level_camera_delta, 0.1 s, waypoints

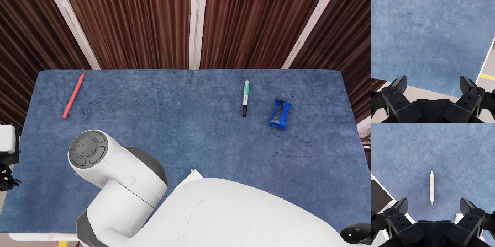R -157 747 145, 1 100 2, 60 -2 80, 85. L -461 722 187, -1 100 0, 25 0 -97, 85. Camera 884, 1 91 40, 100 -1 0

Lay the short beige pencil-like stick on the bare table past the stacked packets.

R507494492498500500501 L500500499500500500499
